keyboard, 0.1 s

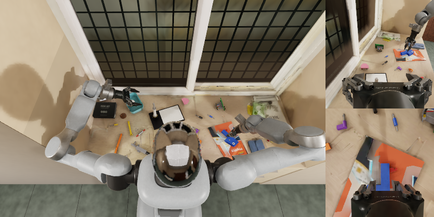R 459 1255 515, -19 96 18, 75 2 67, 38. L -156 965 642, 85 51 14, 21 -8 -97, 102. Camera 1309, -2 86 50, 100 2 0

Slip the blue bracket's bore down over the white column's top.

R> d1
